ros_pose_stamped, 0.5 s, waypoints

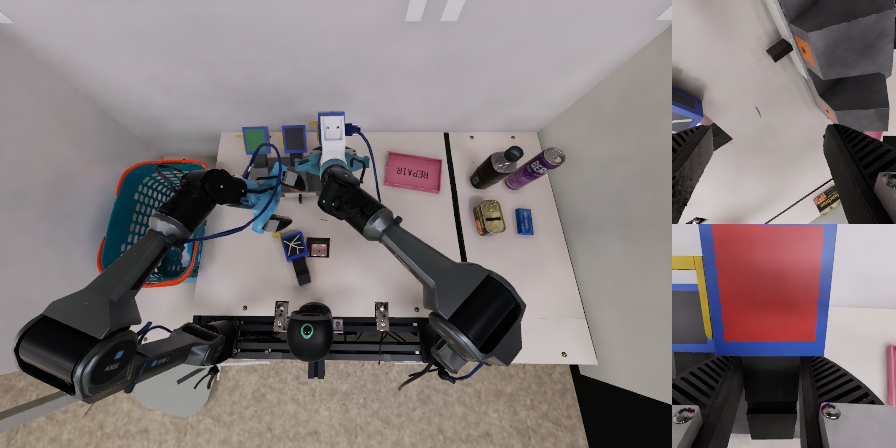R 455 -9 175, 76 10 -64, 8 -100 -5, 36. L 334 92 119, 22 -42 -88, 83 -38 40, 79. Camera 111 -27 698, 28 1 -96, 1 -100 -1
right_pose: {position: {x: 0.4552, y: -0.0090, z: 0.1751}, orientation: {x: -0.905, y: -0.026, z: -0.422, w: 0.042}}
right_gripper: {position: 0.0358}
left_pose: {position: {x: 0.3337, y: 0.0917, z: 0.1187}, orientation: {x: 0.832, y: 0.498, z: -0.012, w: 0.245}}
left_gripper: {position: 0.0791}

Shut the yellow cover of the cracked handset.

right_pose: {position: {x: 0.5142, y: -0.0084, z: 0.1501}, orientation: {x: -0.894, y: -0.019, z: -0.447, w: 0.017}}
right_gripper: {position: 0.0000}
left_pose: {position: {x: 0.3316, y: 0.1057, z: 0.1060}, orientation: {x: 0.889, y: 0.421, z: 0.060, w: 0.171}}
left_gripper: {position: 0.0801}
